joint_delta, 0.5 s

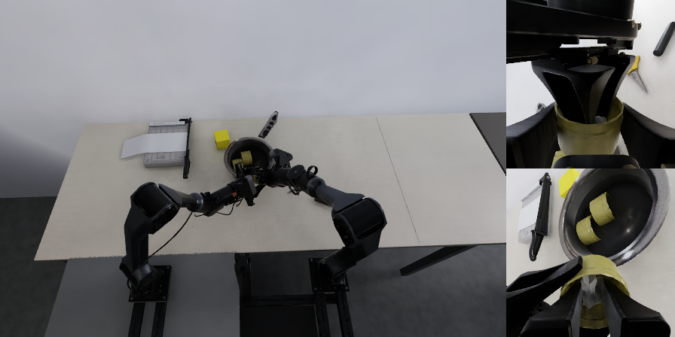R joints 27 89 -45 70 17 -29, 325 -82 146, 49 54 -69, 3 -80 -60, 21. L joints -44 113 -45 11 -50 42, 323 -82 147, 56 -79 -25, -67 -25 -70, 61. Camera -191 -31 1031, 53 -3 -85, -5 -100 0

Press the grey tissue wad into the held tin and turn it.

R467400524311551673479 L497498499500495500460
